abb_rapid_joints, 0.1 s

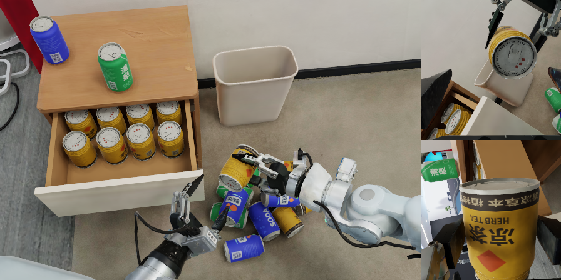R joints 24 11 -96 118 159 -5 -17, 451 -127 431, 61 74 -29, -25 -17 -95, 65. L joints 162 52 -73 -130 -32 13 -67, 386 -63 459, 74 -66 -11, -53 -47 -71, 95. Camera 86 1 1193, 50 -9 -86, -17 -98 0
T_ROB_R: MoveAbsJ [24.3,10.6,-95.6,117.7,158.9,-5.4,-17.0], vmax, fine, tool0;
T_ROB_R: g_MoveTo 64.9;
T_ROB_L: MoveAbsJ [161.6,51.9,-72.6,-129.9,-32.2,13.4,-67.1], vmax, fine, tool0;
T_ROB_L: g_MoveTo 95.1;

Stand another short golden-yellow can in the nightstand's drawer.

T_ROB_R: MoveAbsJ [24.1,11.1,-95.2,118.4,160.5,-4.2,-18.3], vmax, fine, tool0;
T_ROB_R: g_MoveTo 23.5;
T_ROB_L: MoveAbsJ [162.0,54.8,-70.9,-128.9,-32.8,12.4,-71.1], vmax, fine, tool0;
T_ROB_L: g_MoveTo 95.5;
